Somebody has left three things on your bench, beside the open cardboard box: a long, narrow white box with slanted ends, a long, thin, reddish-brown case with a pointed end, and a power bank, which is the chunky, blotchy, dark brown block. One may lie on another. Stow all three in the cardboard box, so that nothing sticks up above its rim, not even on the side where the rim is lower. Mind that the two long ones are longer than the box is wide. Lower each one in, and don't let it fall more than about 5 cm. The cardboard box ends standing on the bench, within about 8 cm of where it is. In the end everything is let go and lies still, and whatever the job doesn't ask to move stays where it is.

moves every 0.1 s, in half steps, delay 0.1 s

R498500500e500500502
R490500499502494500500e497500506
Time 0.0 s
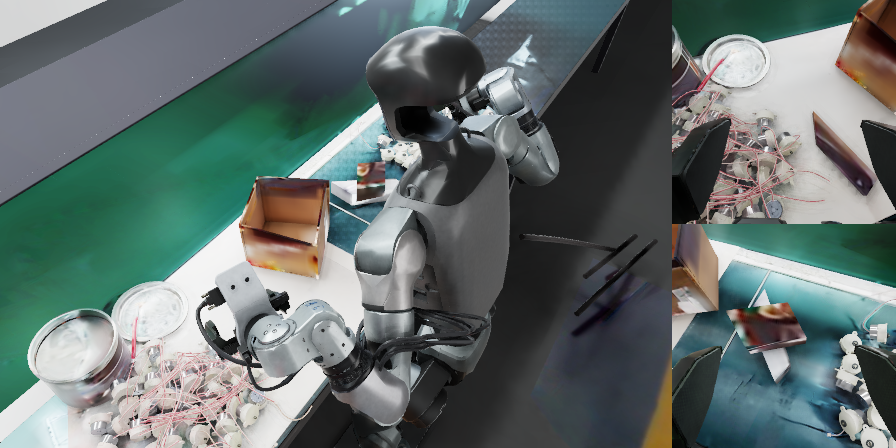C547 R543659469420559513522509597082e595653434 L464659357454556568582498557082e516658324

R478502497504486501500e492502513
R465502493506476501500e487502520
R455504492506468499500e482500528
R447506489508462497500e479498533
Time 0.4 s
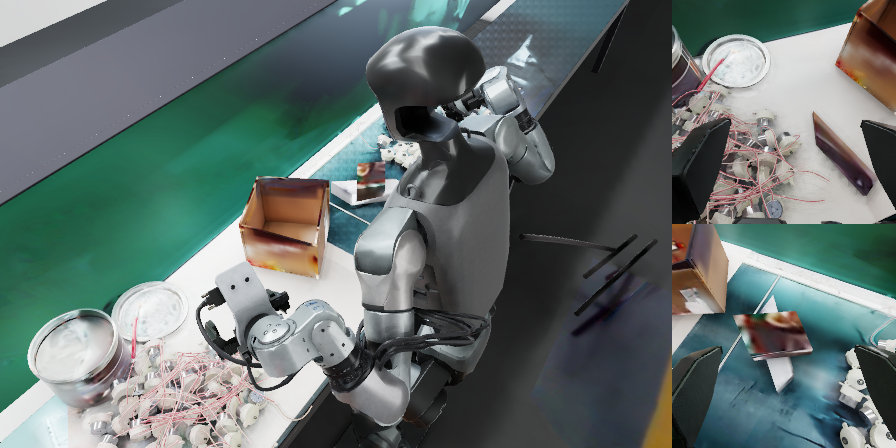C547 R537659468419558504510507599082e593653437 L464659357454556568582498557082e516658324

R442508484510456497500e475498537
R438510477515452496500e471496536
R435514473517448494500e468494540
R436516469519444493500e466490542
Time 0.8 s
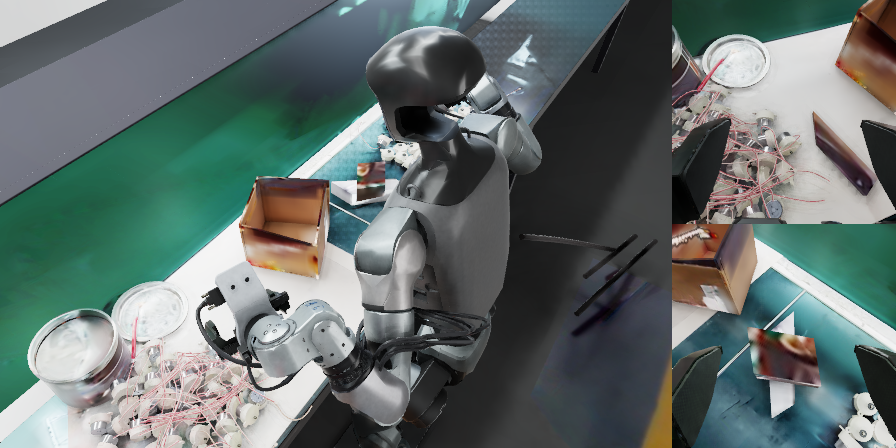C547 R526659465421559486482499598082e588653444 L464659357454556568582498557082e516658324

R438520465521440491500e464486543
R443524462524438489500e462482543
R451528463526440487500e460480541
R458532464528440486500e460476539
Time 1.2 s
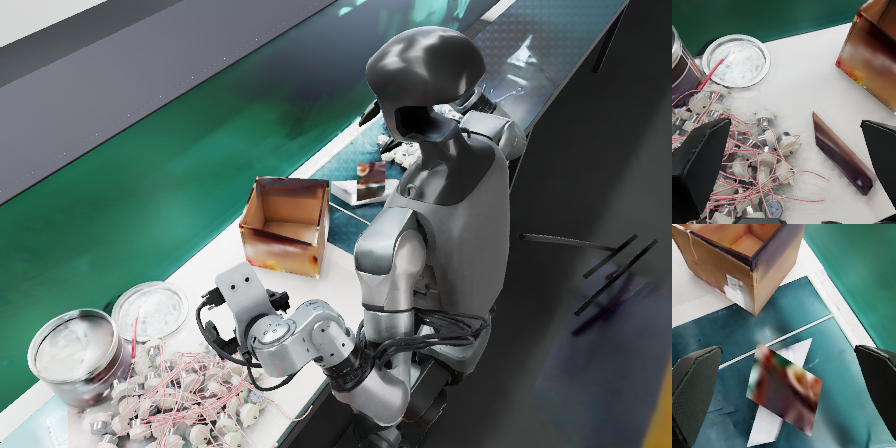C547 R516663458433567468447488584082e581650451 L464659357454556568582498557082e516658324

R468536469529440482500e463472535
R479538475531442480500e463468533
R490540483531444480500e466468530
R500542488529448478500e470468524
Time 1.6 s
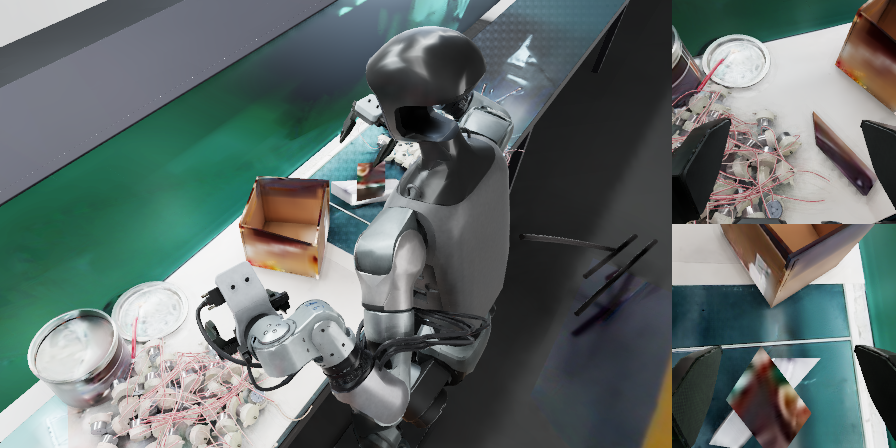C547 R511669454454580461420482557082e575645458 L464659357454556568582498557082e516658324

R506540497529450478500e473464523
R513538506529454478500e475464521
R520536513527458477500e480466515
R524530519525464477500e482468514
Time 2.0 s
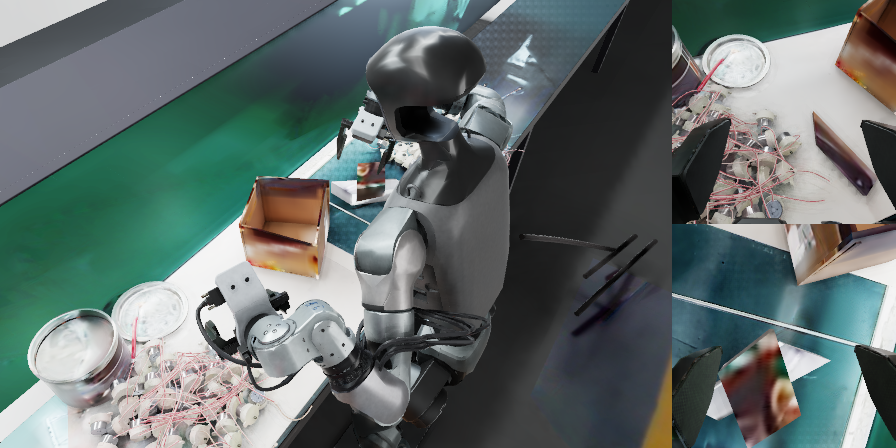C547 R513676454477591466405487529082e570639461 L464659357454556568582498557082e516658324

R525524524523470479500e486470510
R527520526521474481500e489472509
R525514526518478484500e493476507
R519508523516482488500e493480505
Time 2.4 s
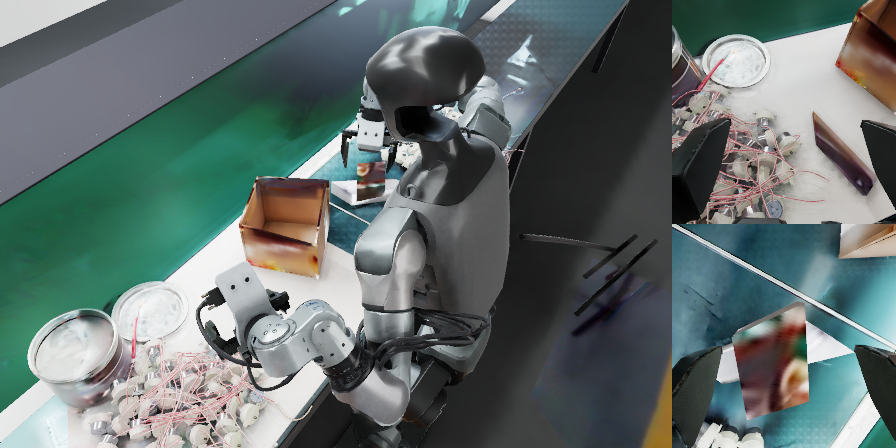C547 R518680458494597475401497511082e568634463 L464659357454556568582498557082e516658324

R514504518511488491500e495486503
R506500515506492497500e496490501
R501496510e498494502
R493492507
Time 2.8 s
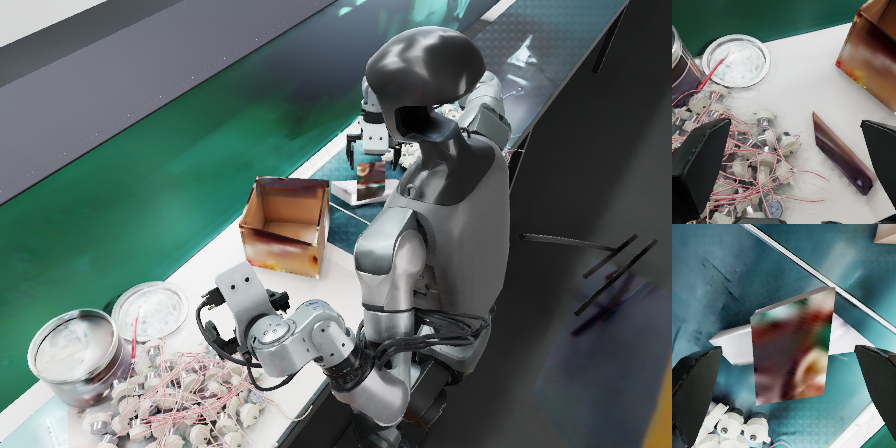C547 R521682460501598478400502505082e568632463 L464659357454556568582498557082e516658324

R491490507
R491490507
R491490505
R494492503
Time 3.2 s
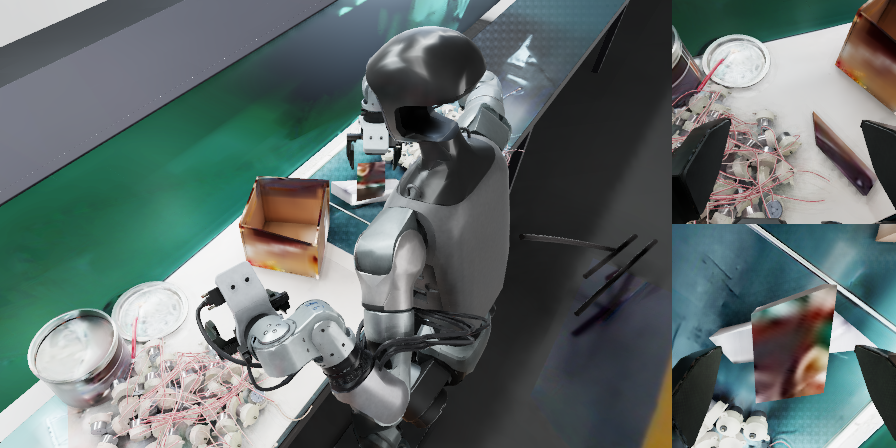C547 R521682460500598479400501505082e567632463 L464659357454556568582498557082e516658324

R495494503
R496494501
R498496502
hold
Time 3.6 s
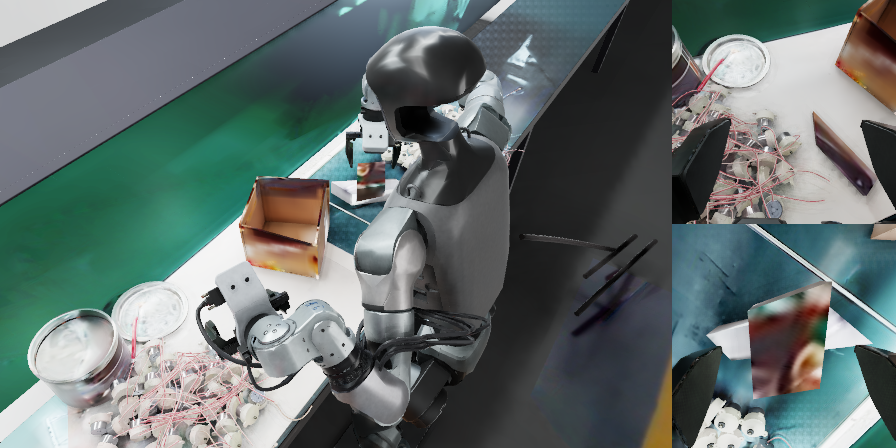C547 R520681461499598480400500505082e567632464 L464659357454556568582498557082e516658324

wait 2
R500510498
R502520498498500498500
R504528499
R506530497e496492501
R508528497497500495500e495486503
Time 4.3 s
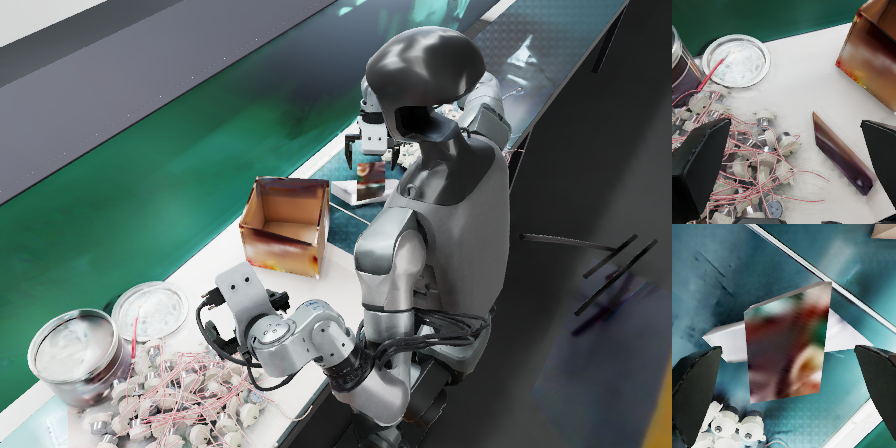C547 R520684461499598480400500505082e567632464 L464659357454556568582498557082e516658324

R509526495495500495500
R509526493495500495500
R505522495
R505520497
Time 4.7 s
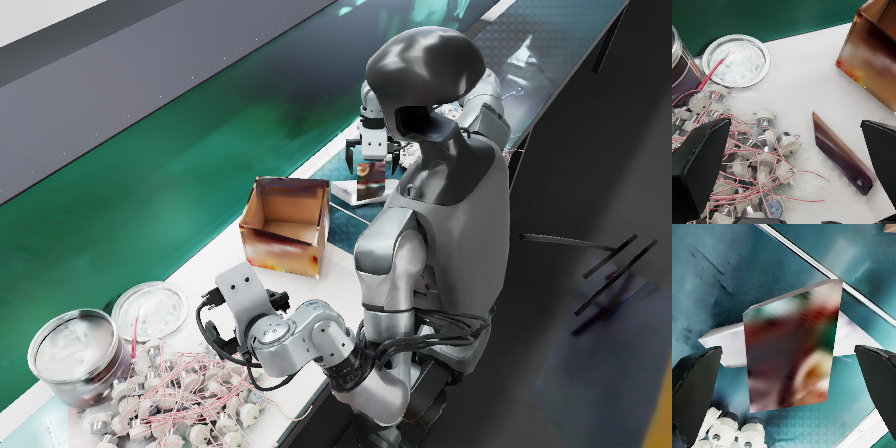C547 R520687461500598479400501505082e566631464 L464659357454556568582498557082e516658324

R504520499e494492501
R504518499e494488503
R506516497
R509518493494500497500
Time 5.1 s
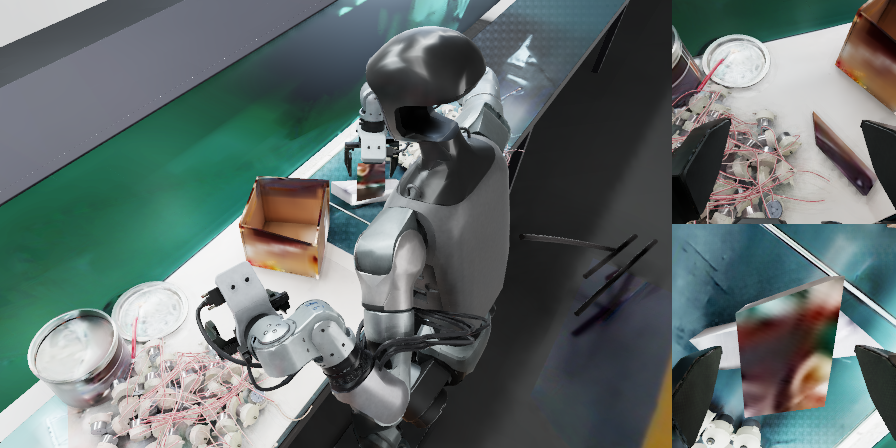C547 R520689461501598480400501504082e565630464 L464659357454556568582498557082e516658324

R506512497
R505514497
R505514495
R505514497
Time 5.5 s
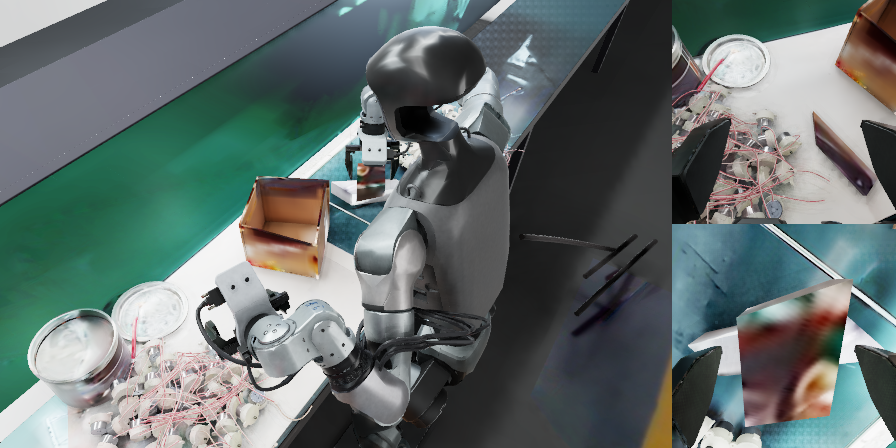C547 R520690461500598479400501504082e565631464 L464659357454556568582498557082e516658324

R506516497
R506516497e494494501
R506516497e494494501
R509516495
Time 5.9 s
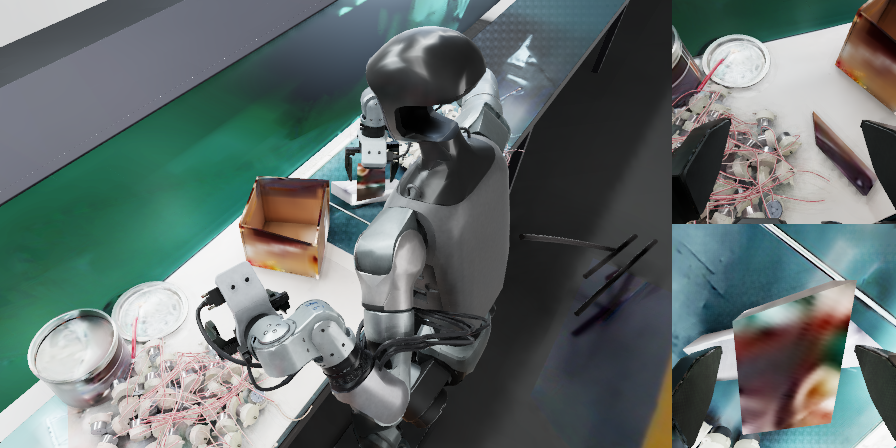C547 R520692461500598480400501504082e565631464 L464659357454556568582498557082e516658324

R507516495
R505512495
R505510497
R506508497
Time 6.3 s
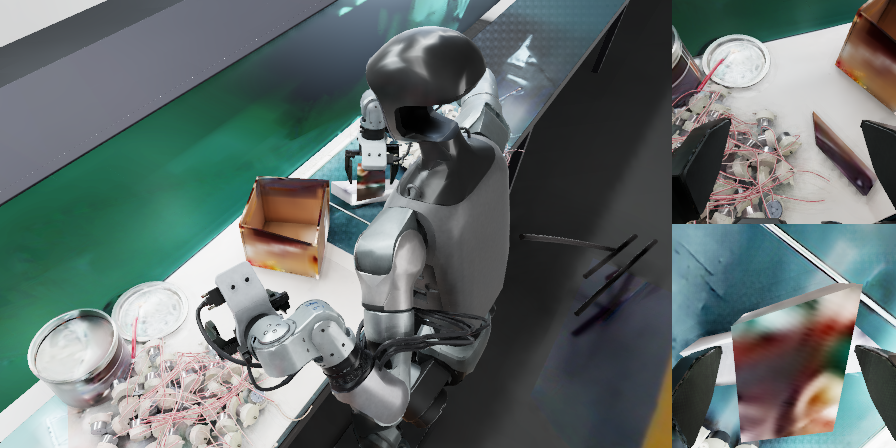C547 R520693460500598479400501503082e564630464 L464659357454556568582498557082e516658324

R506508497
R506506497
R506506497
R504504499
hold
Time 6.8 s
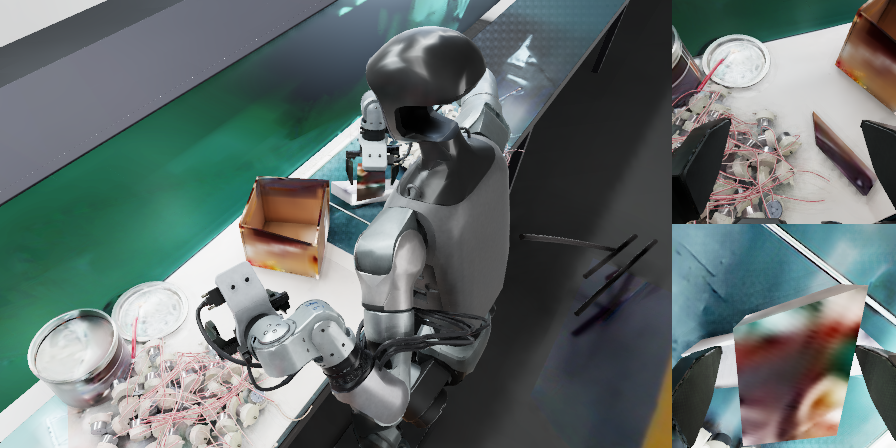C547 R521693460501598478400502503082e564631464 L464659357454556568582498557082e516658324

hold
hold
hold
hold
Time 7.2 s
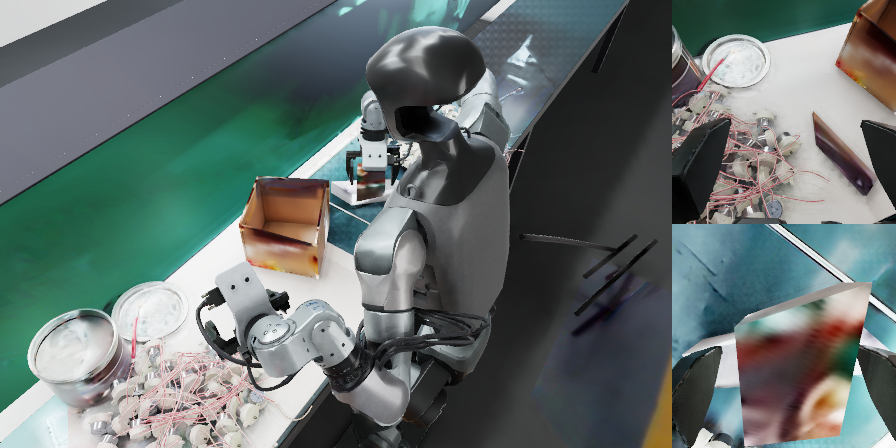C547 R521694460501598478400502504082e564631464 L464659357454556568582498557082e516658324

R500500498500500500460
R500500498500500500460
R500500500500502500460
R502500500500500498460
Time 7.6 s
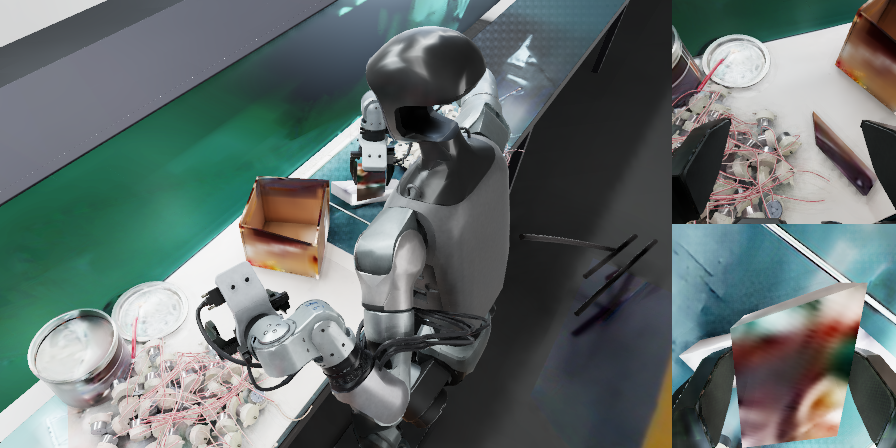C547 R521694460500598478400501504062e564631464 L464659357454556568582498557082e516658324

R502500500500500498460
R502500500500500498460
R502488500
R502476500
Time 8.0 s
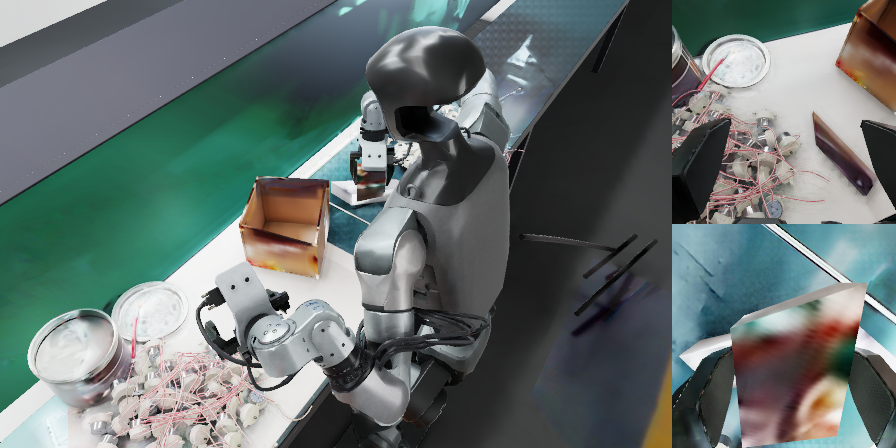C547 R521693460501598478400502505062e564630464 L464659357454556568582498557082e516658324

R498470500
R488464498
R486460500501500506490
R488456502501500506490
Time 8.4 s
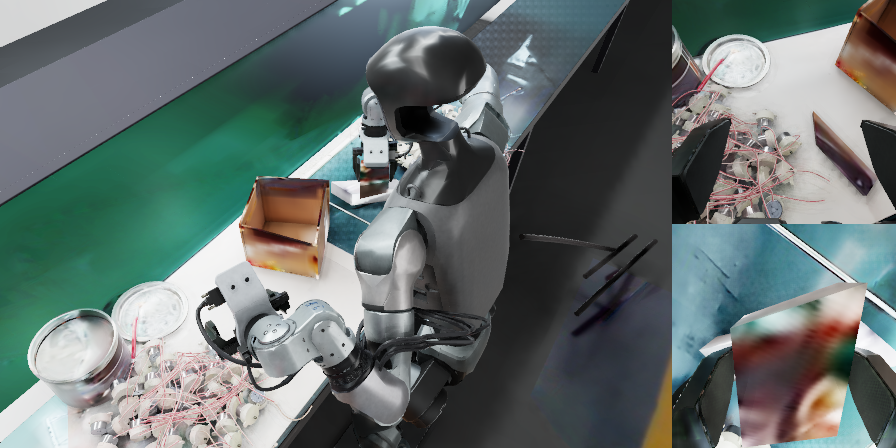C547 R522689460504598478400505505062e565628464 L464659357454556568582498557082e516658324

R488456500499500506490
R488456500499500506490
R488462500501500506490
R488462500501498506490e500470500
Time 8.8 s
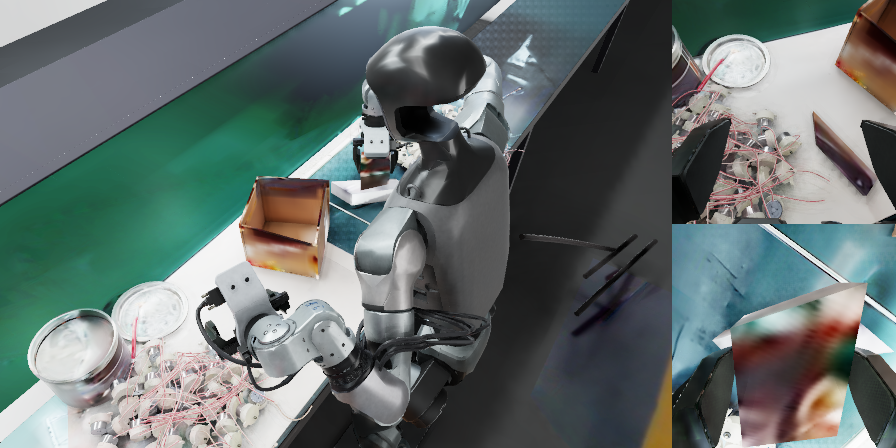C547 R522683460503597478400505505062e566625464 L464659357454556568582498557082e516658324

R488460500501498506490e500468500
R494462501
R499468496
R494462497
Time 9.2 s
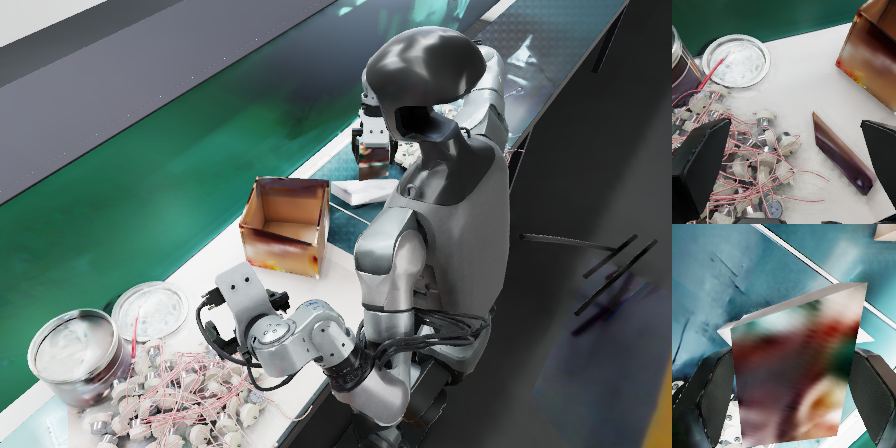C547 R522677461503598479400504505062e566621464 L464659357454556568582498557082e516658324

R492464499
R488462500499500506490
R490460503
R488456502501500506490e501474496
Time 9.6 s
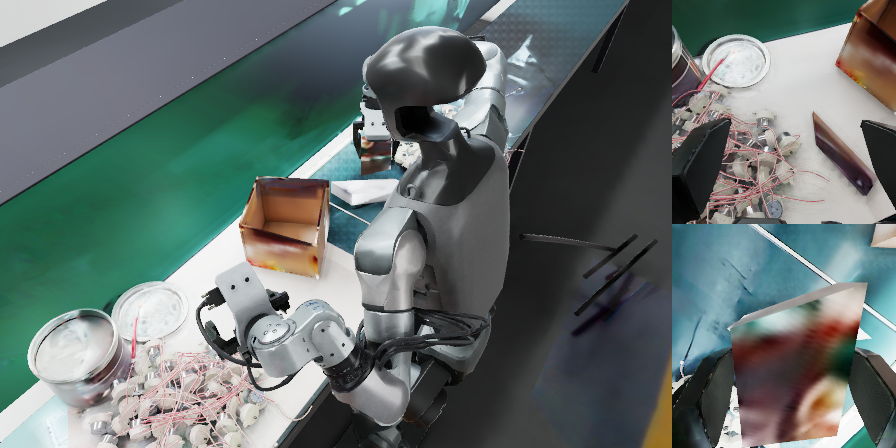C547 R522672460504597478400505504062e567618464 L464659357454556568582498557082e516658324

R490456503501500506490e501470496
R494462499
R501474496
R496482499
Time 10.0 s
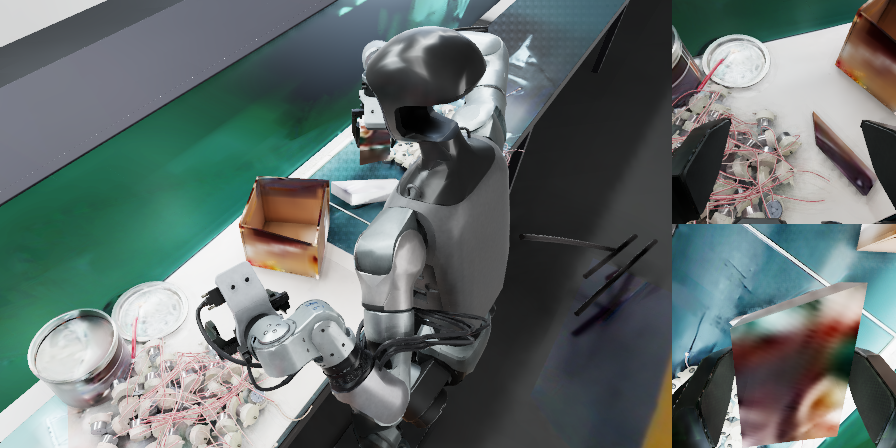C547 R522666460503598478400504504062e567615463 L464659357454556568582498557082e516658324

R492488501
R492490501
R490490503
R490490503501500506490
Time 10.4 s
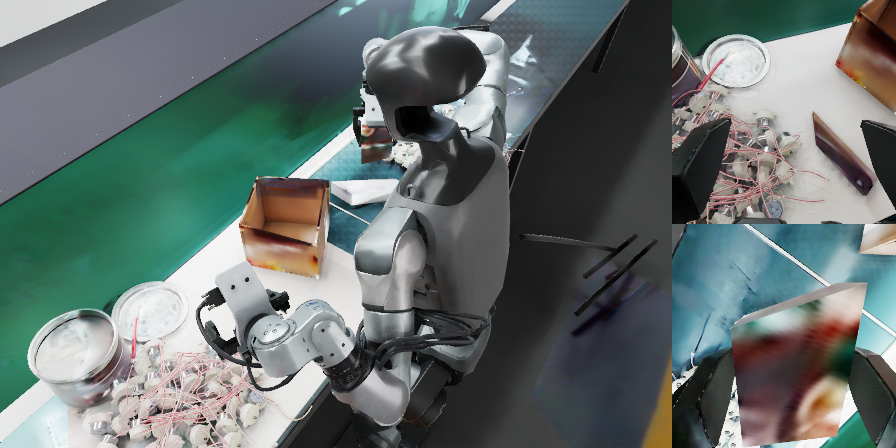C547 R522666460504597478400505504062e567615463 L464659357454556568582498557082e516658324

R490492503501500506490
R492494501
R494494501
R496496501
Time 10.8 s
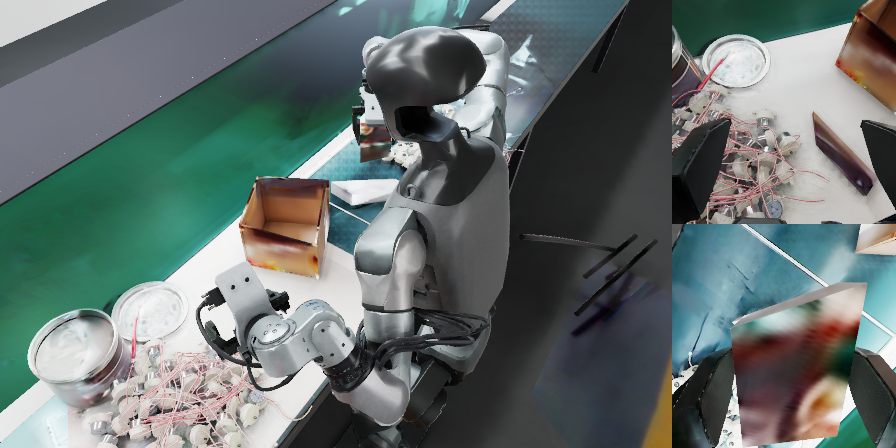C547 R521665460502598478400503504062e567615463 L464659357454556568582498557082e516658324

hold
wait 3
R496500499e496502501
R482502496500504502490e487504504
R463502491497508504490e471508506
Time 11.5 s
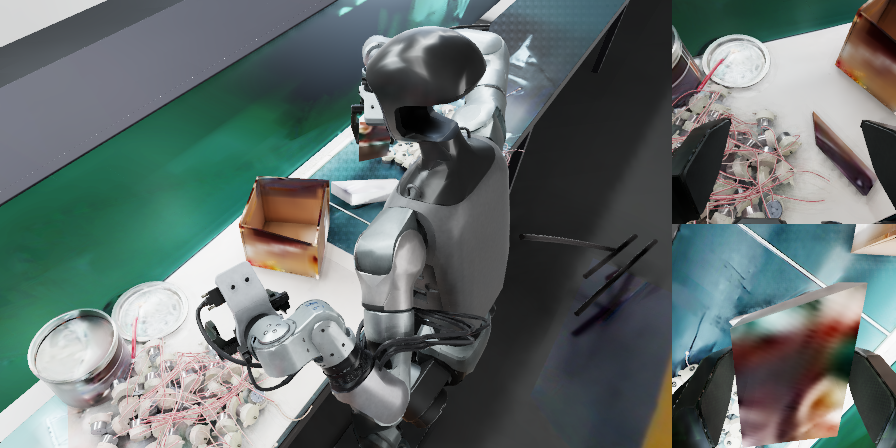C547 R520664460501597478400502504062e565615463 L464659357454556568582498557082e516658324

R441504486497512504490e455512508
R426504480495516503490e440514508
R417506474496520501490e429516502
R412504468498524502490e420514495
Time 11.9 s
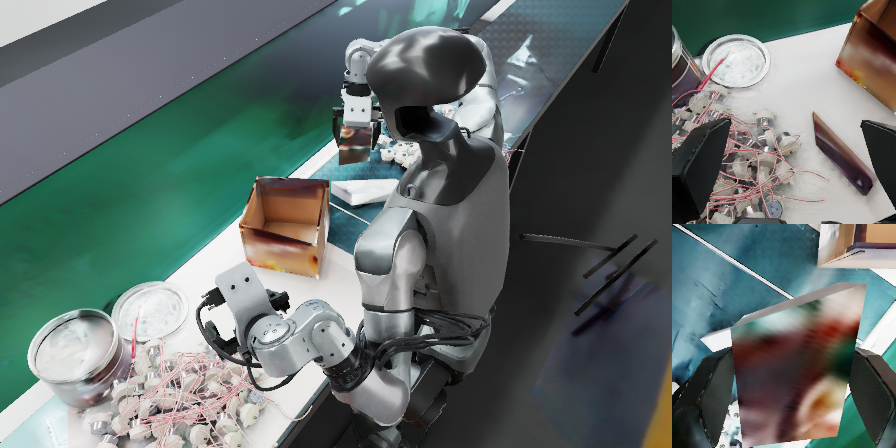C547 R507665455496597474401499510062e555617464 L464659357454556568582498557082e516658324

R407502457500524500490e413510488
R408500449502526498490e408506477
R411500439503526496490e406504467
R422498439505526497490e413500458
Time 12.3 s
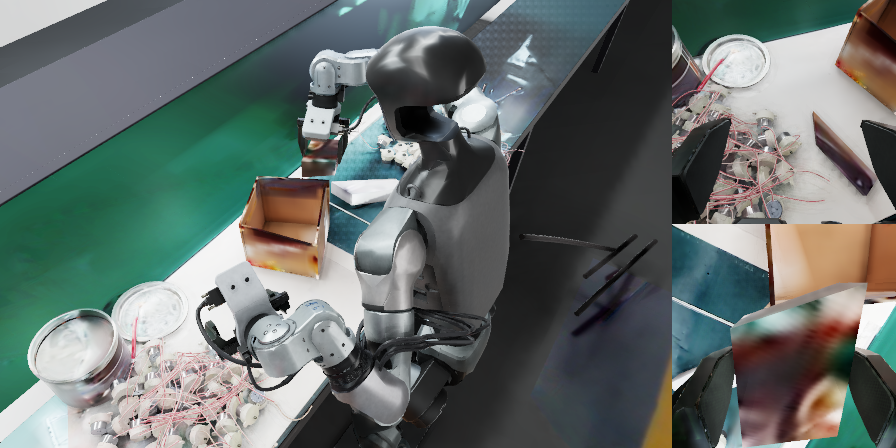C547 R490665443494596473402500522062e540619460 L464659357454556568582498557082e516658324

R430498434507524495490e418498450
R444498438511524495490e429494446
R456498441513524496490e439492445
R467500449515520496490e451492447
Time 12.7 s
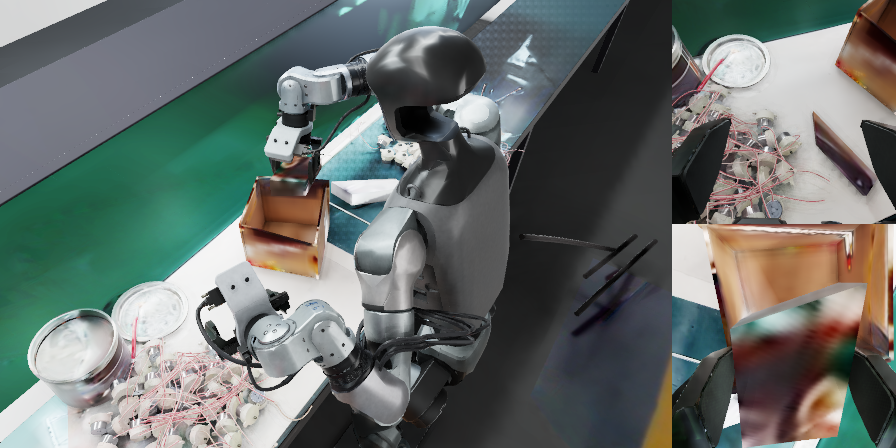C547 R479665429494597476406502533062e526619452 L464659357454556568582498557082e516658324

R476500456512516498490e460494452
R483498474512514500490e473494464
R489498488510510501490e485494478
R492498497508506501490e492496487
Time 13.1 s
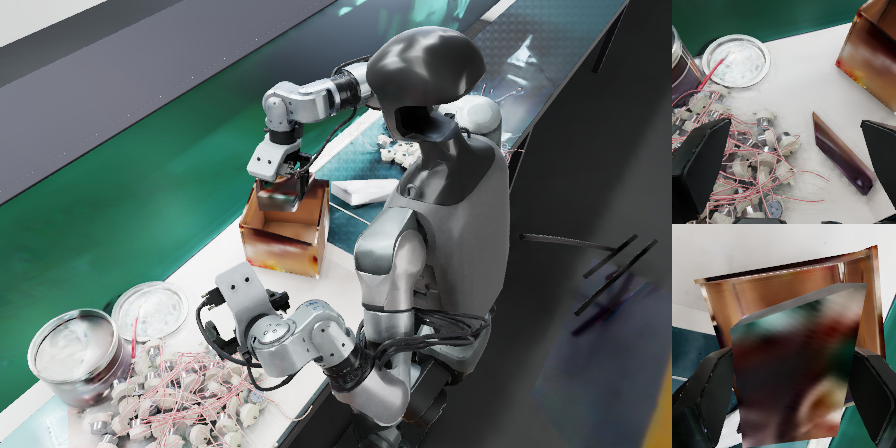C547 R477665422495598480408503540062e520618445 L464659357454556568582498557082e516658324

R495498505506502503490
R497498506506500503490
R495498505506500503490
R495498505
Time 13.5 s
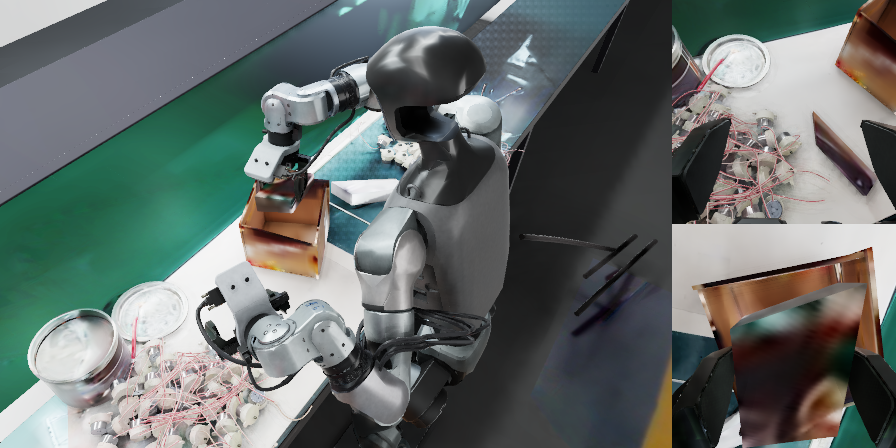C547 R476665422494598481409503542062e519618444 L464659357454556568582498557082e516658324

R497498504
R497498504
R497498504
hold
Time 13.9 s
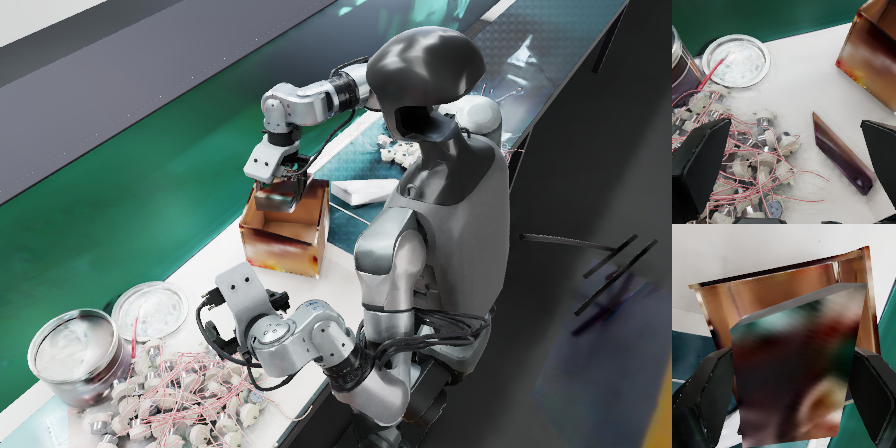C547 R476665422493598483409501542062e519618444 L464659357454556568582498557082e516658324

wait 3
R500508500
R500518502
R502528502
R502534502
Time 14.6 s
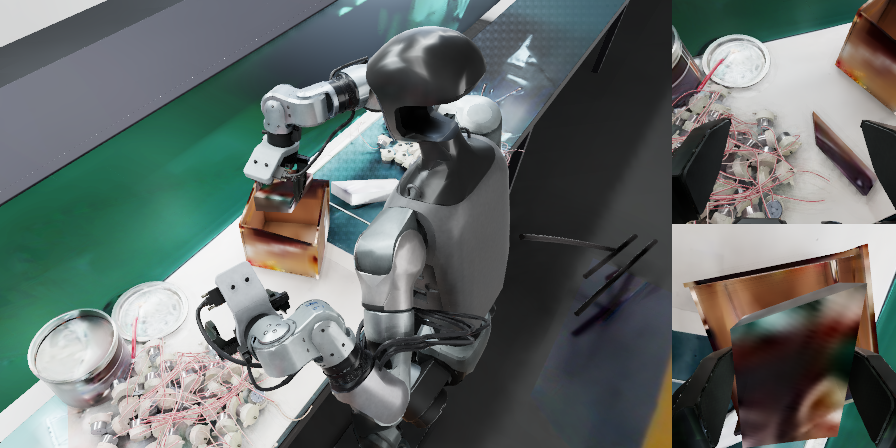C547 R475666423493598483409501542062e519619444 L464659357454556568582498557082e516658324

R502536500
R500536498e498508498
R500530500e498502498
R505530497
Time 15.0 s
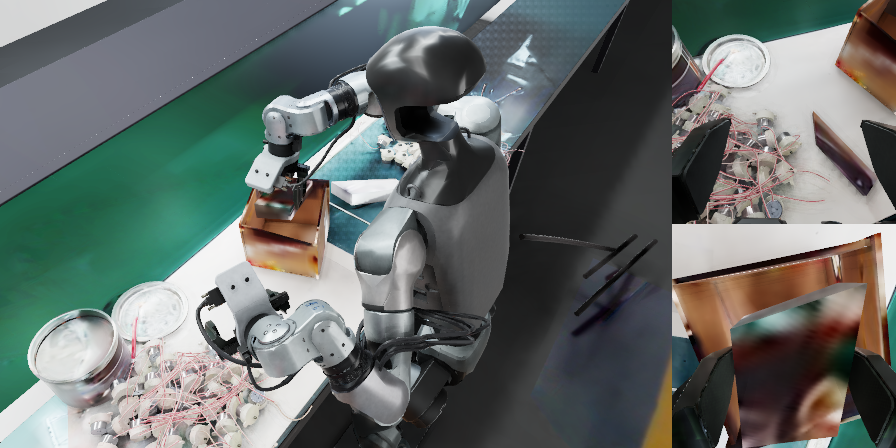C547 R475672423493598484409500540062e519622444 L464659357454556568582498557082e516658324

R504532499
R502536498
R502538498
R502530500
